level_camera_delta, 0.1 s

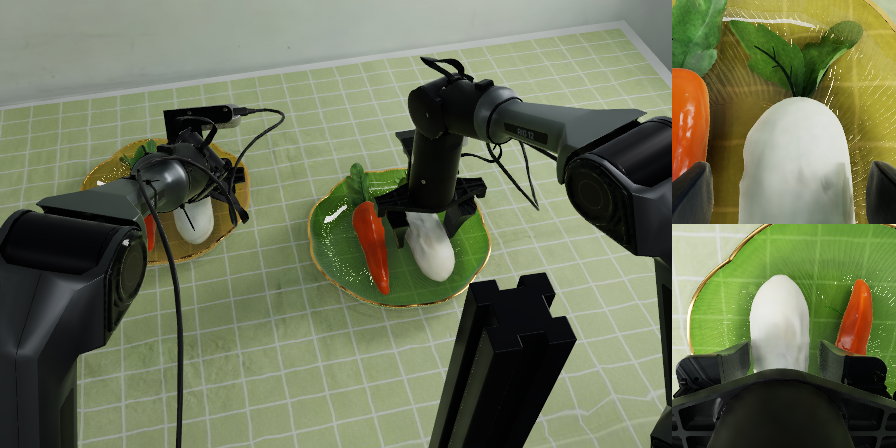R 119 717 602, 0 100 0, -97 0 -24, 65. L -207 698 672, -22 77 60, 97 9 23, 64. Camera 757, 0 76 65, 100 0 0

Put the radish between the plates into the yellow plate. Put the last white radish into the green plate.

R514450501509504504501 L493464472498495500501
